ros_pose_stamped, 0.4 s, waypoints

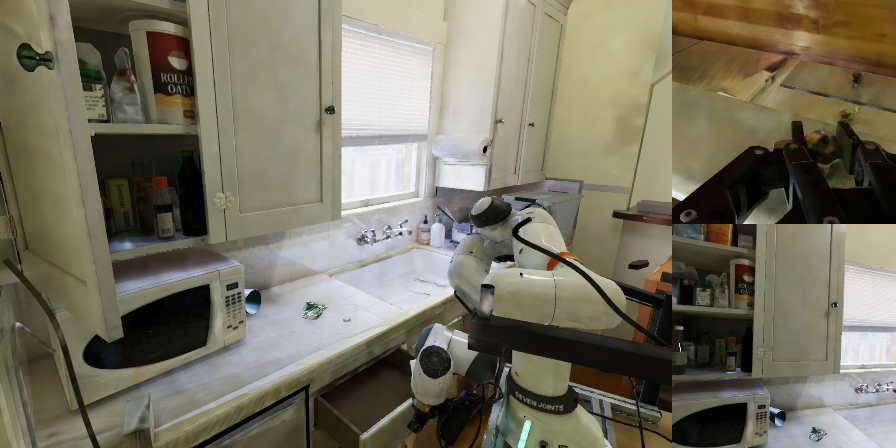R 251 -23 -145, 18 -42 -89, 23 90 -38, 29. Camera 1 806 632, 53 -81 -24, -84 -55 0
pose: {position: {x: 0.2511, y: -0.0232, z: -0.1449}, orientation: {x: 0.095, y: 0.967, z: -0.208, w: 0.114}}
gripper: {position: 0.0293}

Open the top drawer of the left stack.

pose: {position: {x: 0.2551, y: -0.0217, z: -0.1427}, orientation: {x: 0.107, y: 0.969, z: -0.201, w: 0.100}}
gripper: {position: 0.0522}
